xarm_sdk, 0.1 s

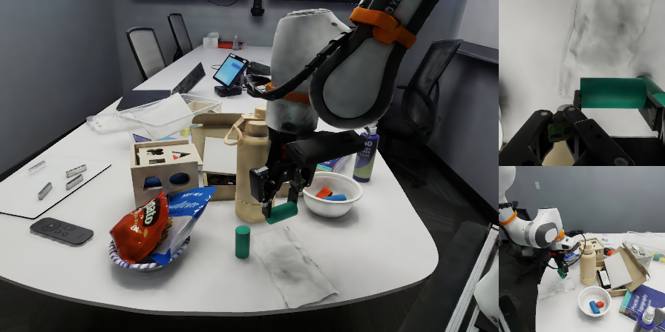R 392 117 104, 5 -1 -100, 24 97 0, 60. Camera 71 569 457, 60 -67 -44, -73 -68 3
arm.set_servo_cartesian([392.4, 116.8, 103.6, 179.9, 2.9, 166.0])
arm.set_gripper_position(577)

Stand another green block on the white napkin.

arm.set_servo_cartesian([389.8, 156.5, 96.5, 180.8, 1.3, 165.0])
arm.set_gripper_position(191)
